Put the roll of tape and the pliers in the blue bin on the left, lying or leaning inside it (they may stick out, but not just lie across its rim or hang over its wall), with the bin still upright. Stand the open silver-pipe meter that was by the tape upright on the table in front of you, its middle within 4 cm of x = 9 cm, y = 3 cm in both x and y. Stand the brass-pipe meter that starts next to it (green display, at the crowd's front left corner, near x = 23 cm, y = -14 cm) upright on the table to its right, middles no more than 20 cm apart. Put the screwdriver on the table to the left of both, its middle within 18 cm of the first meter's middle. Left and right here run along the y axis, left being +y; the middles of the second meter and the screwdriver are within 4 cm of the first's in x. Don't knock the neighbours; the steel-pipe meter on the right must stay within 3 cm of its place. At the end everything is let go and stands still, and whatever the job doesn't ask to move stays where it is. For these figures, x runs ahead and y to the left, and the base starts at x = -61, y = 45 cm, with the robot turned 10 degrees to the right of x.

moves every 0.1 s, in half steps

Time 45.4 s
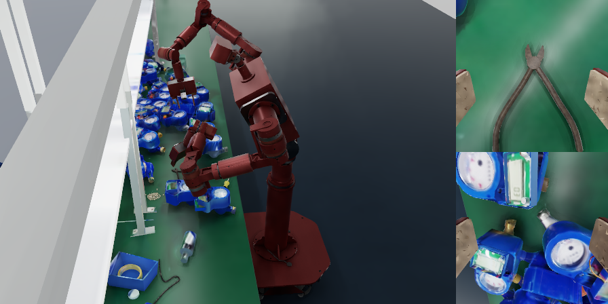C534 R444770762516599502402516490074e464670817 L439801677466588532569500572073e463742582 E500565

L502508502
hold
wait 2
L500520502
L498540504
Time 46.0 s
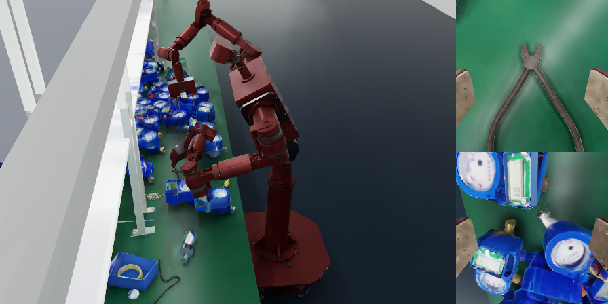C534 R444770762516599502402516490074e464670817 L439805678466588533569500572073e464744582 E500565

L500552504
L500558502500498500500
L500550502
L500540500
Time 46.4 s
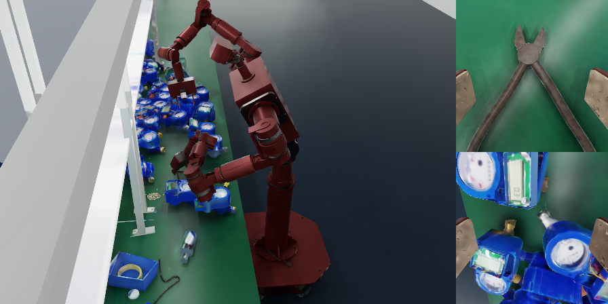C534 R444770762516599502402516490074e464670817 L439816679466588533569500573073e466750583 E500565

L500520500
L502506500
hold
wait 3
L500504500
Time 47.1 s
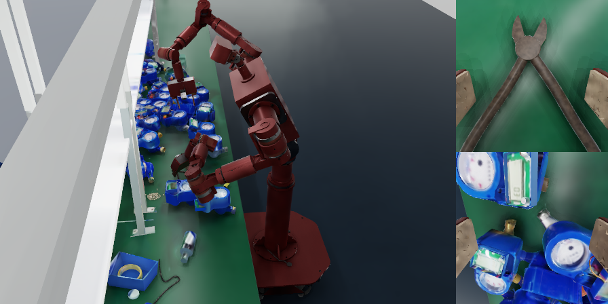C534 R444770762516599502402516490074e464670817 L439818679466588533569500573073e467751583 E500565

L500504500
L500504500
L500504500
L500504500
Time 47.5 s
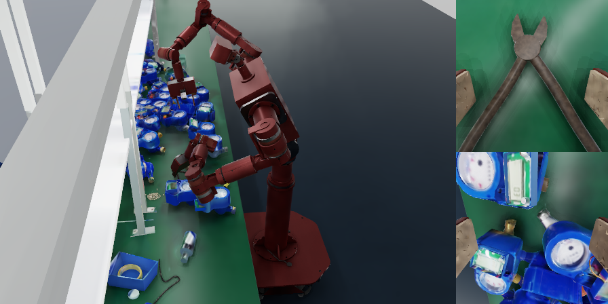C534 R444770762516599502402516490074e464670817 L439818679466588533569500573073e467751583 E500565

L500504500
L500506500
L498506500
L500504500
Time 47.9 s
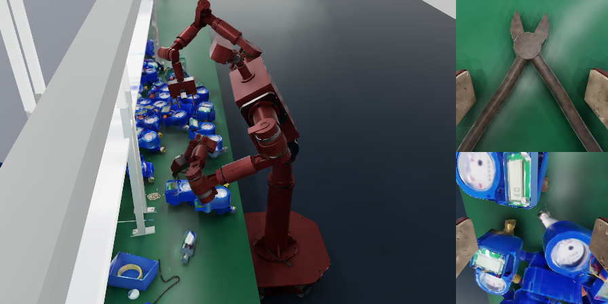C534 R444770762516599502402516490074e464670817 L439820679466588533569499573073e467752583 E500565

L500504500
L500504500
L500500500
hold
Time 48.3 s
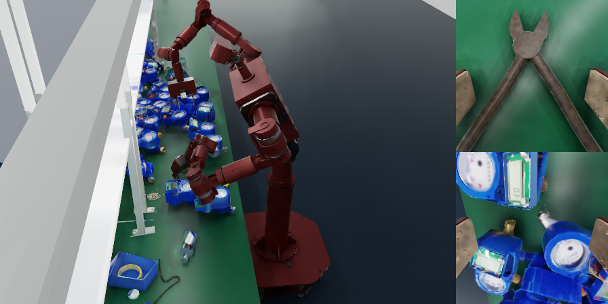C534 R444770762516599502402516490074e464670817 L439820679466588533569499573073e468752583 E500565

L500498500
L502498498
hold
L500498500
hold
L500498500500500500460
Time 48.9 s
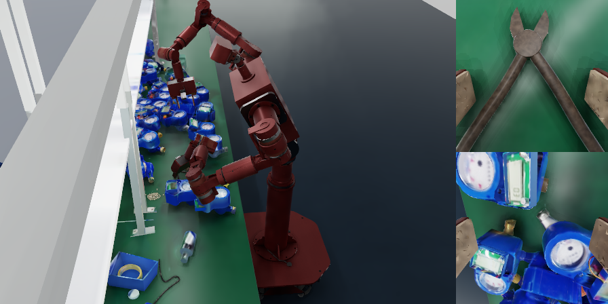C534 R444770762516599502402516490074e464670817 L439820679466588533569499573062e468752583 E500565

L500498500500500500460
L500500500500500500460
L500500500500500500463
L500500500500500500475
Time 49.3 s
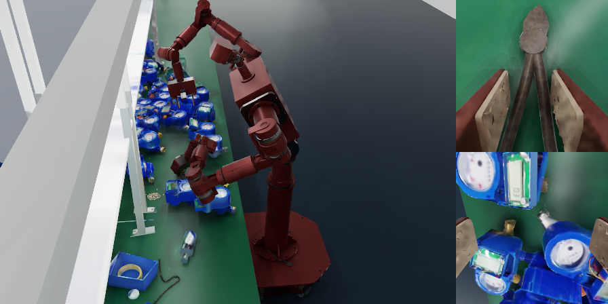C534 R444770762516599502402516490074e464670817 L439819678465588533569500573026e468752583 E500565

L500500500500500500475
L502500502500500500475
L500482500
L500464500
L498434500
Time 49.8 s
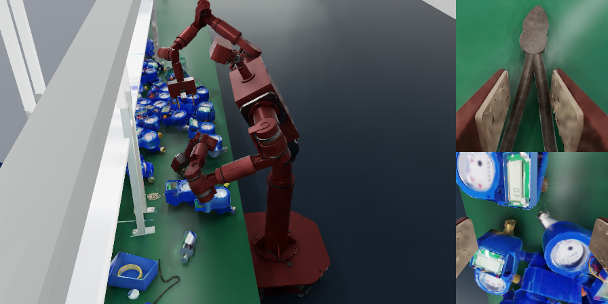C534 R444770762516599502402516490074e464670817 L440814678466588532568499573026e466750583 E500565

L498410500
L498444502
L500486502
hold
